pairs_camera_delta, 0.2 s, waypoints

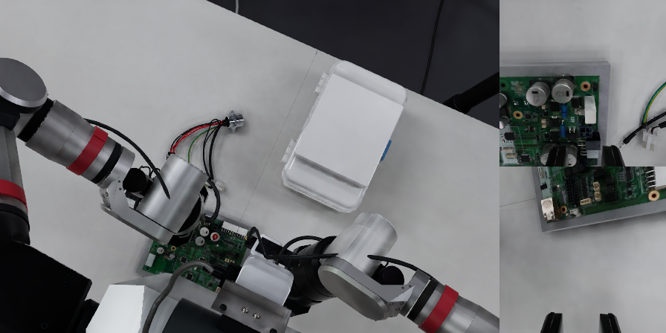R 67 213 1052, -36 35 86, 47 -73 49, 25. L -116 88 1093, 0 16 99, 36 -92 15, 22. Camera 1166, 0 -16 -99

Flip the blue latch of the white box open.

R: position x=+51 y=-25 z=-18 rotation rx=+2.0 ry=-4.8 rz=+6.2 grip=-1 | L: position x=+0 y=+0 z=+0 rotation rx=+0.1 ry=+0.0 rz=+0.0 grip=-1
